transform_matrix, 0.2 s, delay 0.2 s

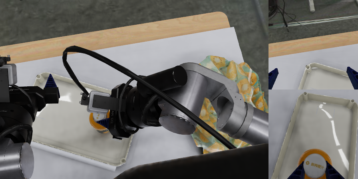R 325 70 155, 16 66 -74, 97 -23 0, 30. L 443 227 184, 81 -11 -58, -14 -99 -1, 103. Camera 138 19 957, 28 -5 -96, -18 -98 0
right matrix: 0.172 0.973 0.157 0.325 0.715 -0.232 0.659 0.070 0.678 -0.001 -0.735 0.155; gripper: 0.030
left matrix: 0.568 -0.144 0.810 0.443 -0.091 -0.990 -0.113 0.227 0.818 -0.009 -0.575 0.184; gripper: 0.103

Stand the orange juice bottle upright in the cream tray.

right matrix: 0.171 0.973 0.157 0.325 0.714 -0.232 0.660 0.070 0.679 -0.001 -0.734 0.153; gripper: 0.000
